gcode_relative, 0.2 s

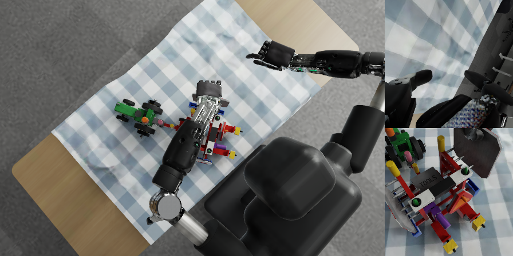R 393 -285 141, 65 32 -69, 54 44 72, 43, tips 16 17 146, -2 83 141, -2 40 81, -17 39 79, -33 39 78. L 372 -72 225, -20 -19 -96, 57 -82 5, 5, tips 3 38 143, 18 69 133, 14 40 79, 28 40 75, 44 41 72. Camera 292 112 1104, 7 -7 -99, -70 -72 0

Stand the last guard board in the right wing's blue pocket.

T1 G91 G1 X0.0 Y0.0 Z0.0 A0.0 B0.0 C0.0 S48.4
T2 G91 G1 X-0.8 Y3.9 Z-9.5 A0.8 B-0.3 C-0.7 S0.0
